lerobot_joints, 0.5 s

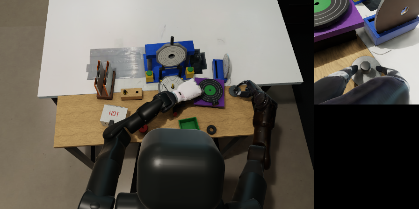R joints -43 -29 -4 39 -40 13 42, 584 -326 23, 30 63 -72, 90 -43 0, 31, tips -19 82 182, -20 131 191, -27 87 128, -44 92 126, -64 97 121. L joints -56 6 -46 25 53 -6 -20, 509 -128 73, 18 -32 -93, 49 -79 37, 18, tips -2 106 162, -4 149 168, 13 111 115, 30 104 112, 46 110 111. Camera -16 42 1180, 40 1 -92, 5 -100 1
{"right_j1.pos": -42.6, "right_j2.pos": -29.2, "right_j3.pos": -4.2, "right_j4.pos": 38.5, "right_j5.pos": -40.0, "right_j6.pos": 13.3, "right_j7.pos": 41.9, "right_grip.pos": 30, "right_thumb_x.pos": -19.2, "right_thumb_y.pos": 82.3, "right_thumb_z.pos": 181.9, "right_index_x.pos": -19.7, "right_index_y.pos": 131.2, "right_index_z.pos": 190.9, "right_middle_x.pos": -26.7, "right_middle_y.pos": 86.8, "right_middle_z.pos": 127.7, "right_ring_x.pos": -44.2, "right_ring_y.pos": 92.0, "right_ring_z.pos": 125.5, "right_little_x.pos": -63.9, "right_little_y.pos": 96.9, "right_little_z.pos": 120.8, "left_j1.pos": -56.1, "left_j2.pos": 6.0, "left_j3.pos": -46.1, "left_j4.pos": 25.1, "left_j5.pos": 53.0, "left_j6.pos": -6.3, "left_j7.pos": -20.3, "left_grip.pos": 19, "left_thumb_x.pos": -2.2, "left_thumb_y.pos": 105.8, "left_thumb_z.pos": 162.5, "left_index_x.pos": -3.5, "left_index_y.pos": 149.4, "left_index_z.pos": 168.0, "left_middle_x.pos": 12.7, "left_middle_y.pos": 111.1, "left_middle_z.pos": 115.0, "left_ring_x.pos": 29.8, "left_ring_y.pos": 104.4, "left_ring_z.pos": 112.1, "left_little_x.pos": 45.8, "left_little_y.pos": 109.8, "left_little_z.pos": 111.5}

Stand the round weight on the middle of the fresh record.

{"right_j1.pos": -42.7, "right_j2.pos": -29.0, "right_j3.pos": -4.3, "right_j4.pos": 38.8, "right_j5.pos": -40.0, "right_j6.pos": 13.1, "right_j7.pos": 42.0, "right_grip.pos": 37, "right_thumb_x.pos": -19.2, "right_thumb_y.pos": 82.4, "right_thumb_z.pos": 181.9, "right_index_x.pos": -19.7, "right_index_y.pos": 131.0, "right_index_z.pos": 190.8, "right_middle_x.pos": -26.7, "right_middle_y.pos": 86.8, "right_middle_z.pos": 127.7, "right_ring_x.pos": -44.2, "right_ring_y.pos": 92.0, "right_ring_z.pos": 125.5, "right_little_x.pos": -63.9, "right_little_y.pos": 96.9, "right_little_z.pos": 120.8, "left_j1.pos": -56.1, "left_j2.pos": 6.0, "left_j3.pos": -46.1, "left_j4.pos": 25.1, "left_j5.pos": 53.0, "left_j6.pos": -6.3, "left_j7.pos": -20.3, "left_grip.pos": 0, "left_thumb_x.pos": -2.2, "left_thumb_y.pos": 105.7, "left_thumb_z.pos": 162.5, "left_index_x.pos": -3.5, "left_index_y.pos": 149.3, "left_index_z.pos": 168.0, "left_middle_x.pos": 12.7, "left_middle_y.pos": 111.1, "left_middle_z.pos": 115.0, "left_ring_x.pos": 29.8, "left_ring_y.pos": 104.4, "left_ring_z.pos": 112.1, "left_little_x.pos": 45.8, "left_little_y.pos": 109.8, "left_little_z.pos": 111.5}
